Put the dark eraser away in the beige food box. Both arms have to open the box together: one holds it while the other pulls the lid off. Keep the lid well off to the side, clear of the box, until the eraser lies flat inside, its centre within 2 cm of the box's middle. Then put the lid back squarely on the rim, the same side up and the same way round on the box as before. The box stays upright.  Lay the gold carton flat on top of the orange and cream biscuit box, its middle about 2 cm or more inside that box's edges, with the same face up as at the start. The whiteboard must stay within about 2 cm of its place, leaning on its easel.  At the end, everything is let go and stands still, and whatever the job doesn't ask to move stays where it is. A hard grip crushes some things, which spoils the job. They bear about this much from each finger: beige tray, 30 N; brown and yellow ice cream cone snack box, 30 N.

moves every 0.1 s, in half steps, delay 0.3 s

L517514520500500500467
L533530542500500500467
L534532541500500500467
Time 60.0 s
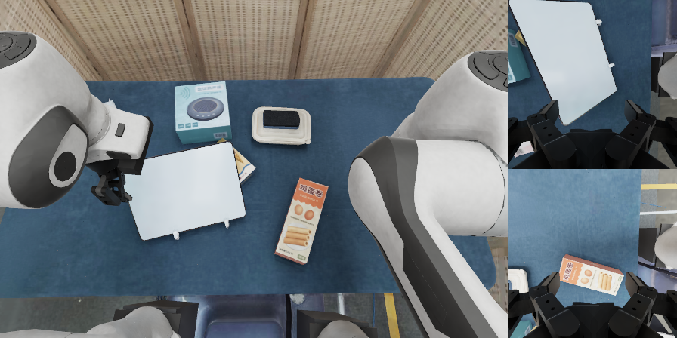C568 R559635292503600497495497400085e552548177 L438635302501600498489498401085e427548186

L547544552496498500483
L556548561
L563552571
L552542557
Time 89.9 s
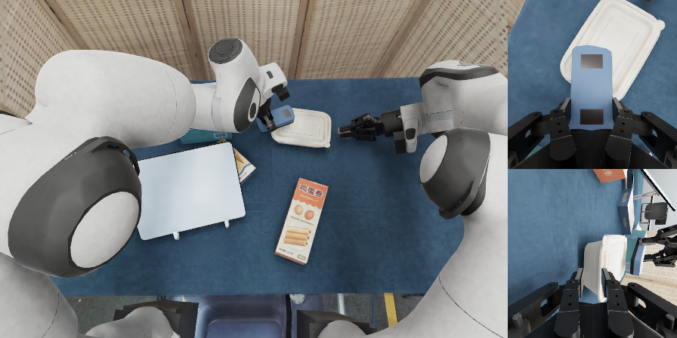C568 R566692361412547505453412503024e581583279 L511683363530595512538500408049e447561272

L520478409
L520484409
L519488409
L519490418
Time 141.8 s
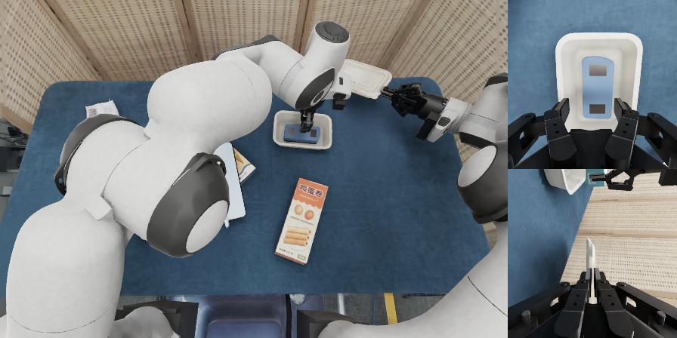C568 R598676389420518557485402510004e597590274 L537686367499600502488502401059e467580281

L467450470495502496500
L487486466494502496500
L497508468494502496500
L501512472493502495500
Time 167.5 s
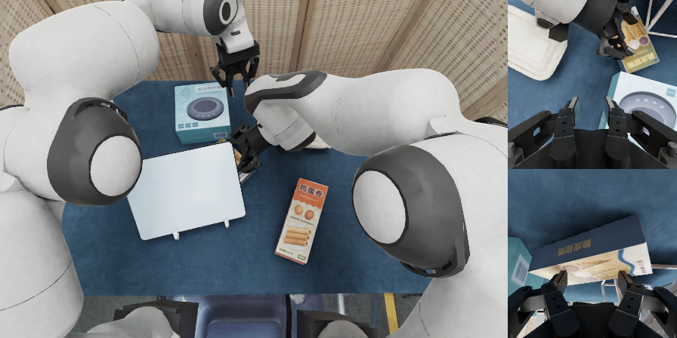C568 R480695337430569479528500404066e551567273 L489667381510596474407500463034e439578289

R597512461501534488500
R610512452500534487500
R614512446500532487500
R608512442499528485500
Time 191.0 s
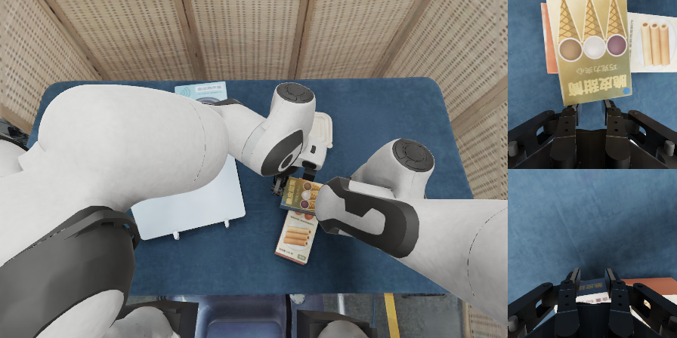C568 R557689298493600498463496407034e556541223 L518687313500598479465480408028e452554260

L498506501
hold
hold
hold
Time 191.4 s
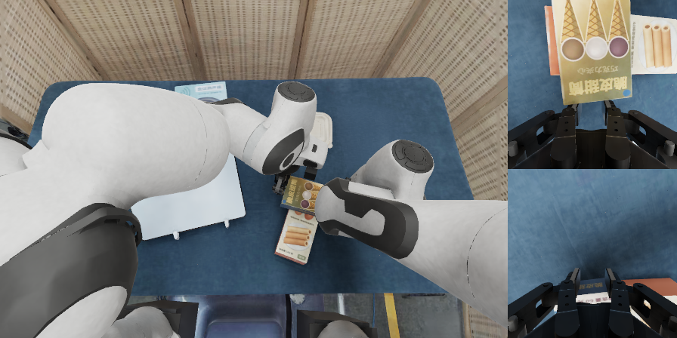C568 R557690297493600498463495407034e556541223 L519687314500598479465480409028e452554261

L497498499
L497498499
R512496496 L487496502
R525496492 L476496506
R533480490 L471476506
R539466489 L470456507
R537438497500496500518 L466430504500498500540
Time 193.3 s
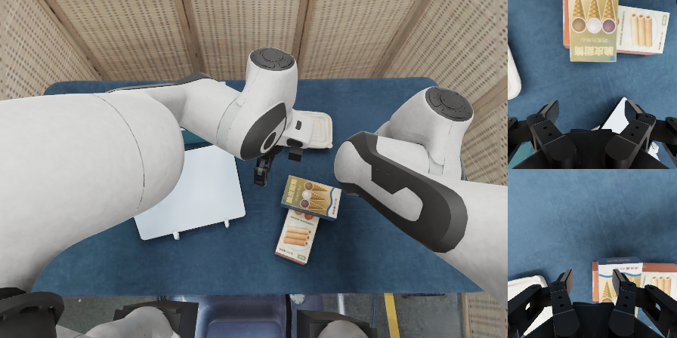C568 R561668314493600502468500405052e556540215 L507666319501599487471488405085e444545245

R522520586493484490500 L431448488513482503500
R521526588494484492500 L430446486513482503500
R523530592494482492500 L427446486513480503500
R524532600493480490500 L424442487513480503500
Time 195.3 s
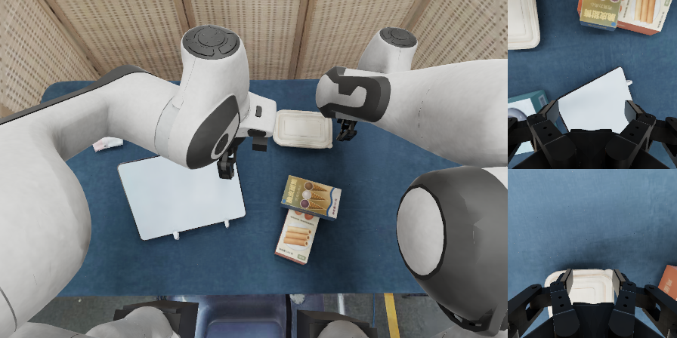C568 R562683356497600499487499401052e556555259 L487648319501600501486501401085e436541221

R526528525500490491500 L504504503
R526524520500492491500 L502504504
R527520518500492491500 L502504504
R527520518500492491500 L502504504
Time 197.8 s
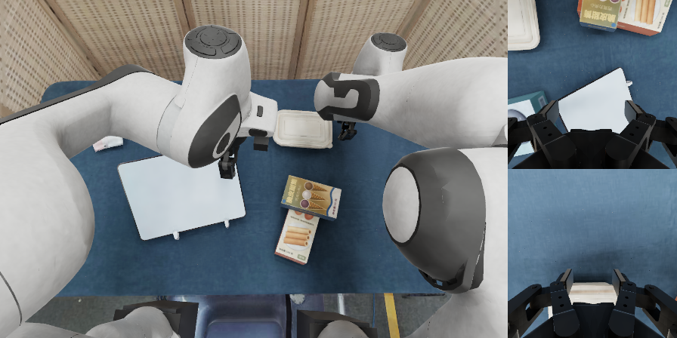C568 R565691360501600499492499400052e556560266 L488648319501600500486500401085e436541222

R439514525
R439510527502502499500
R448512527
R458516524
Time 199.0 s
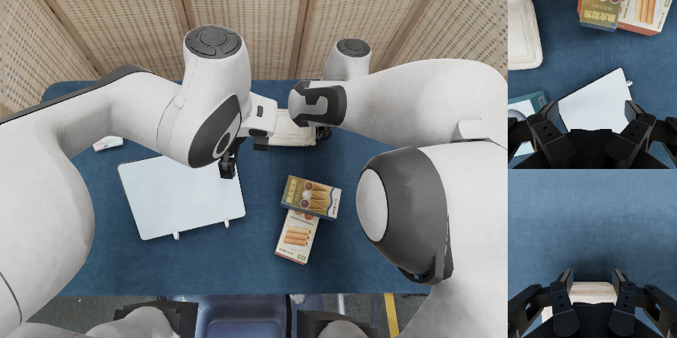C568 R549695363500600500497500400052e551563269 L488648319501600500486500401085e436541222

R488516511497506499500
R493516508497506499500
R496516509497506499500
R496516509497506499500
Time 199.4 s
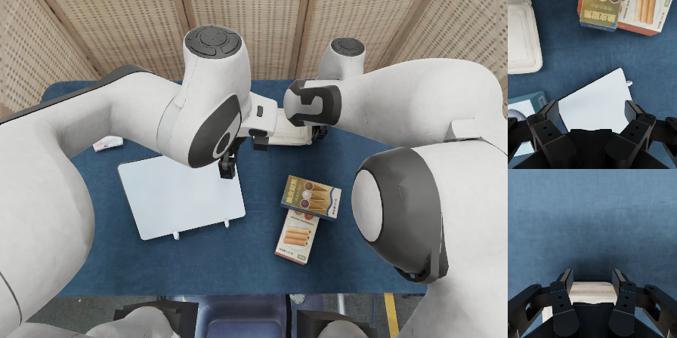C568 R547695364500600500497500400052e550564269 L488648319501600500486500401085e436541222

R496516509497506499500
R496516509
R496512506
R498506505
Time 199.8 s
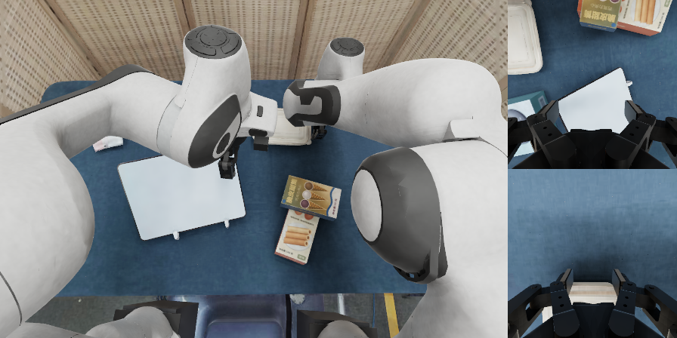C568 R546696364500600500496500400052e550564269 L488648319501600500486500401085e436541222

hold
R500496500
R501494497
R501494497
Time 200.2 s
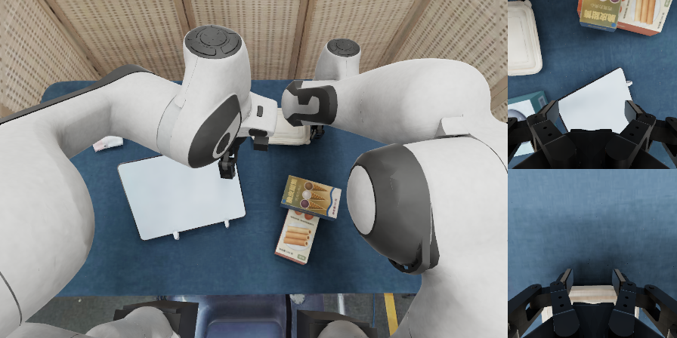C568 R546698365501600499494499400052e550566271 L488648319501600500486500401085e436541222

R500496496
R500496496
R500496496
R500496496
R500496496
R500496496
R513496495
R527494495
R533472494
R535448493
R529424492500498500533
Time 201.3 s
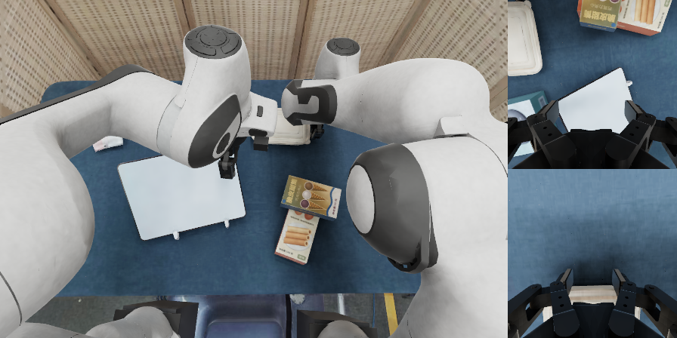C568 R546698365501600499494499400052e550566271 L488648319501600500486500401085e436541222

R524406490500496500533
R523390484501496502532
R524382476501496502520
R528378467501496502508
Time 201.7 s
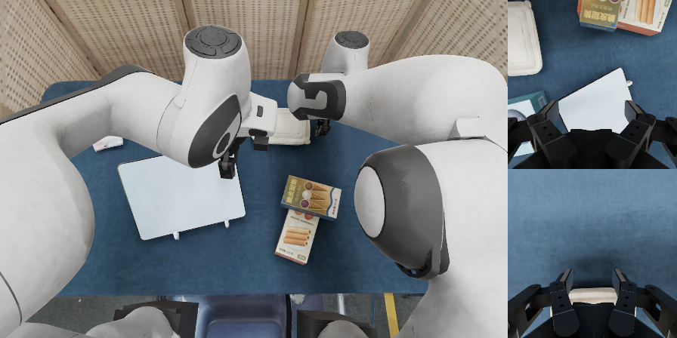C568 R550692366501600499492499400059e552563269 L488648319501600500486500401085e436541222

R530378462
R524416468501494502500
R516456474501492502500
R509490482500492500500
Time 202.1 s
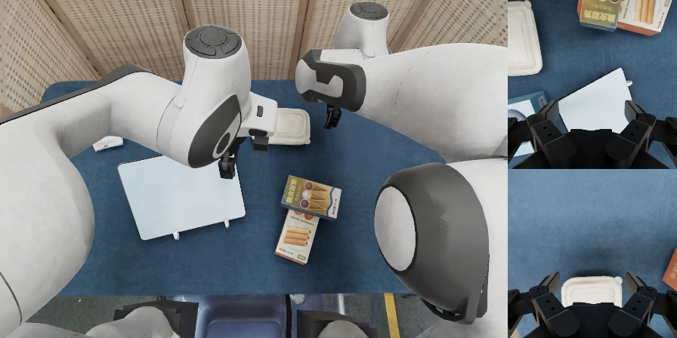C568 R552677365501600499491499400085e553557262 L488648319501600500486500401085e436541222

R507510487500494500500
R504514491498494501500
R504510495501494502500
R504506500
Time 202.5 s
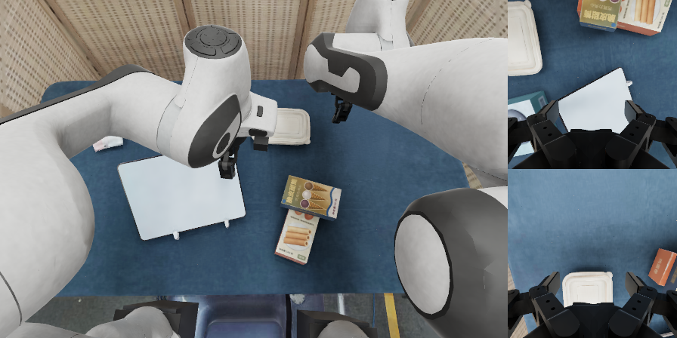C568 R554665362501600499492499400085e554552254 L488648319501600500486500401085e436541222

R504502503
R503500505
R500500504
hold
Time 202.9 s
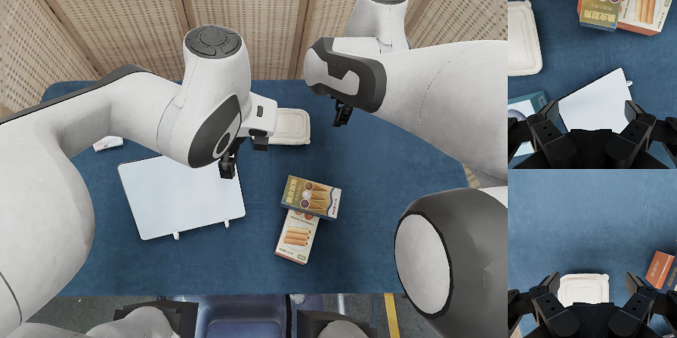C568 R555666360501600498494498400085e554552254 L488648319501600500486500401085e436541222

hold
hold
hold
R496500500
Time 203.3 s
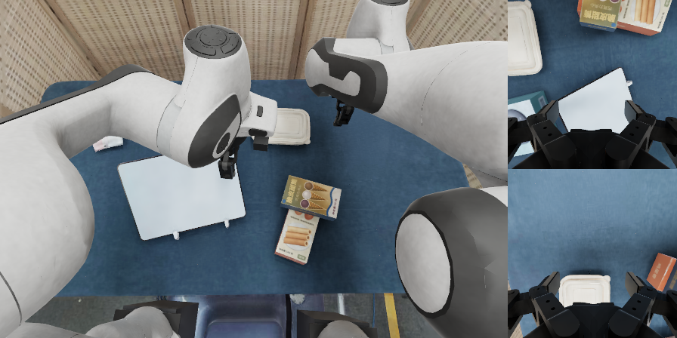C568 R555666361501600499495499400085e554552254 L488648319501600500486500401085e436541222

R496498500
R496500500
hold
hold
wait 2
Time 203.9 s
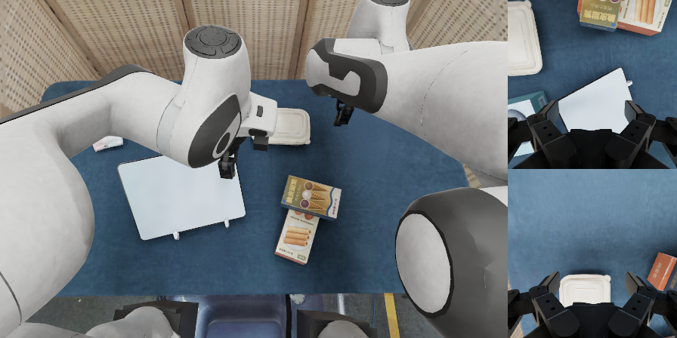C568 R555666361501600499494499400085e554552254 L488648319501600500486500401085e436541222

hold
hold
hold
hold
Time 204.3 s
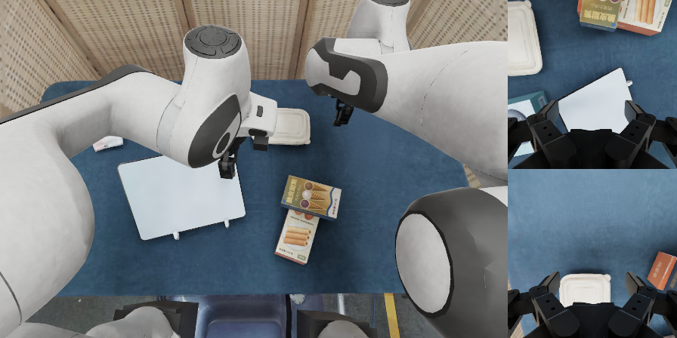C568 R555666361501600499494499400085e554552254 L488648319501600500486500401085e436541222

hold
hold
hold
hold
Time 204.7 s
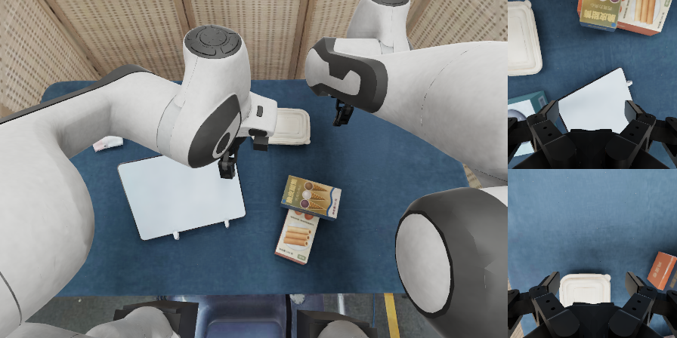C568 R555666361501600499494499400085e554552254 L488648319501600500486500401085e436541222

done
